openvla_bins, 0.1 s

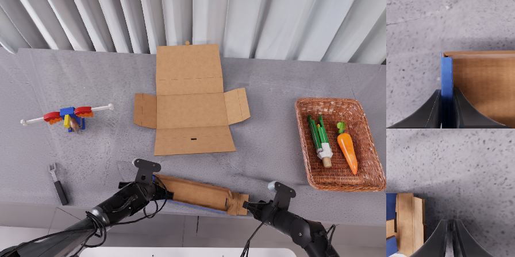R 185 241 829, -38 0 92, 84 42 35, 5. L -132 185 848, 5 10 99, 98 19 -6, 8. Camera 854, 0 -49 -87

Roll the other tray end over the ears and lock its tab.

125 125 125 128 128 128 57 128 128 128 128 128 128 0
